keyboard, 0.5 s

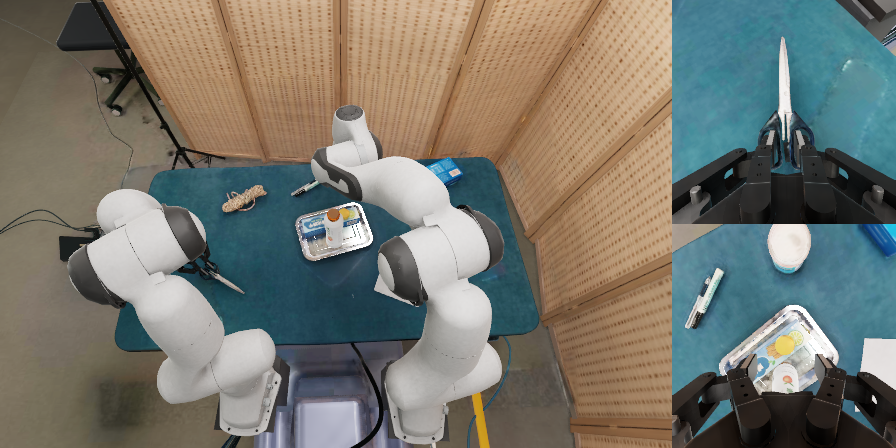R 24 998 667, 0 100 0, 92 0 -38, 60. L -454 1143 437, 42 87 -27, -54 0 -84, 19. Camera 1203, -1 88 47, 100 1 0

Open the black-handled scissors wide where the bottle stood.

L> a59 f13 s5 x19
